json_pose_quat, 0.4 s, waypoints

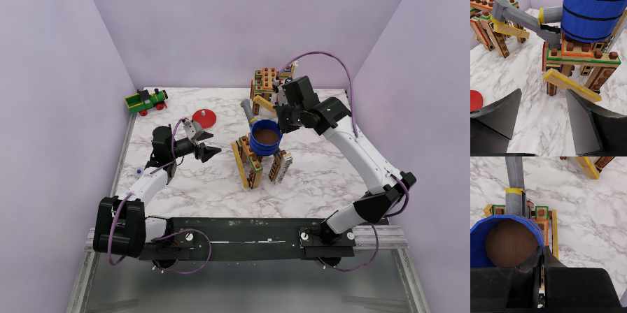R 319 -106 292, 61 24 -75, 38 -92 2, 4. L 305 123 208, 44 -89 -8, -90 -44 0, 66. Camera -161 69 939, 48 -3 -87, -1 -100 2
{"right": {"position": [0.319, -0.106, 0.292], "rotation": [0.060, -0.918, -0.186, -0.345], "gripper": 0.004}, "left": {"position": [0.305, 0.123, 0.208], "rotation": [0.359, 0.623, -0.388, 0.577], "gripper": 0.066}}

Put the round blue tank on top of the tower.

{"right": {"position": [0.320, -0.107, 0.286], "rotation": [0.056, -0.919, -0.187, -0.343], "gripper": 0.000}, "left": {"gripper": 0.065}}
